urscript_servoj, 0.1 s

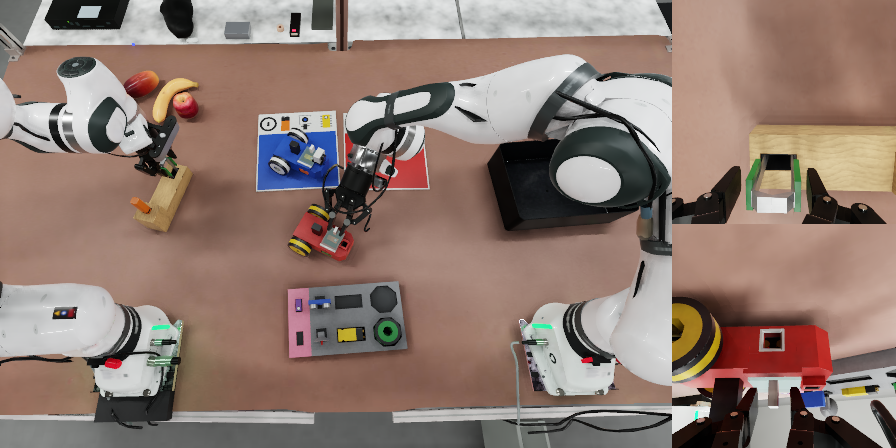R joints 35 42 13 -100 49 114 42, 259 30 80, -72 39 -58, -47 -88 0, 30. L joints 2 6 -4 -146 2 152 102, 454 513 88, 0 -1 -100, -97 26 0, 57. Camera -56 18 936, 36 1 -93, 0 -100 -2
servoj([0.6064, 0.7340, 0.2220, -1.7519, 0.8632, 1.9913, 0.7415]) # right
rq_move(169) # right
servoj([0.0436, 0.0985, -0.0770, -2.5477, 0.0292, 2.6525, 1.7776]) # left
rq_move(91) # left

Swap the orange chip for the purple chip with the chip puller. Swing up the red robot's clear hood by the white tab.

servoj([0.6069, 0.7344, 0.2212, -1.7513, 0.8610, 1.9856, 0.7455]) # right
servoj([0.0455, 0.0877, -0.0771, -2.5552, 0.0298, 2.6514, 1.7748]) # left
rq_move(90) # left
